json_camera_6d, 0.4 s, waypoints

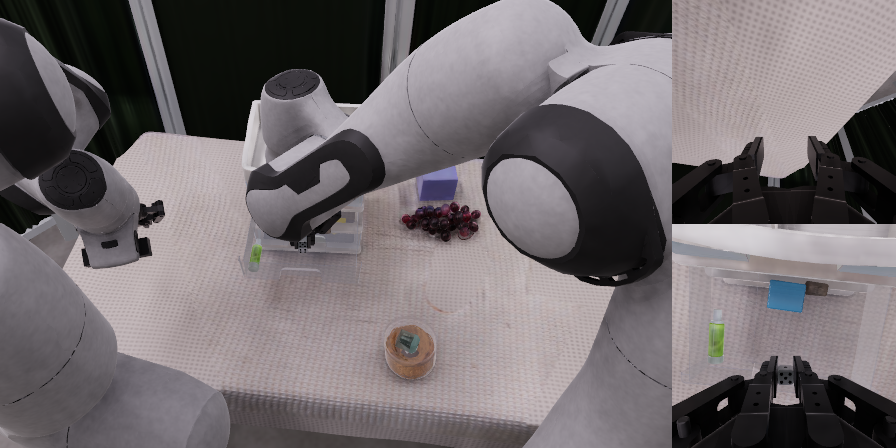R -56 23 976, -1 60 80, 100 -4 4, 14. L -347 -1 983, -14 15 98, -97 18 -17, 40. Camera 911, 1 -64 -77
{"right": {"position": [-0.056, 0.023, 0.976], "rotation": [-0.052, -0.801, 0.597, 0.999, -0.037, 0.037], "gripper": 0.014}, "left": {"position": [-0.347, -0.001, 0.983], "rotation": [0.204, 0.972, -0.118, -0.968, 0.183, -0.170], "gripper": 0.040}}

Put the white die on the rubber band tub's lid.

{"right": {"position": [0.064, 0.082, 0.924], "rotation": [0.265, -0.767, 0.585, 0.964, 0.209, -0.163], "gripper": 0.000}, "left": {"position": [-0.347, -0.001, 0.983], "rotation": [0.205, 0.972, -0.117, -0.968, 0.184, -0.170], "gripper": 0.040}}
